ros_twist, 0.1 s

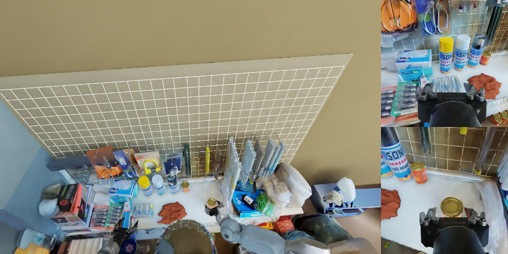R 474 -152 42, 75 19 -63, 26 -97 2, 75. L 370 314 171, 82 -21 -54, -26 -96 -2, 80. Camera -55 -17 1283, 70 -3 -71, -8 -100 -3

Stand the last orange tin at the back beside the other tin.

right_twist: {linear: {x: 0.000, y: 0.000, z: 0.000}, angular: {x: 0.00, y: 0.00, z: 0.00}}
right_gripper: {position: 0.072}
left_twist: {linear: {x: 0.000, y: 0.000, z: 0.000}, angular: {x: 0.00, y: 0.00, z: 0.00}}
left_gripper: {position: 0.080}
